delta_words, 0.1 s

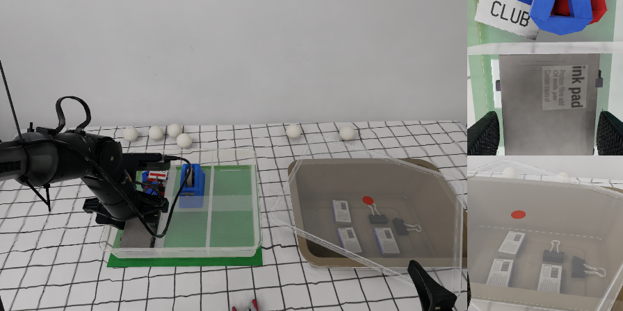R 293 401 163, -10 33 94, 99 -3 12, 100. L -201 500 299, 0 99 12, 100 0 -1, 58. Camera 546, -2 73 69, 100 3 0

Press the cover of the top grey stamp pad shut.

R right 0 tipaway 0 open 1 L down 8 near 3 tipnear 1 open 1
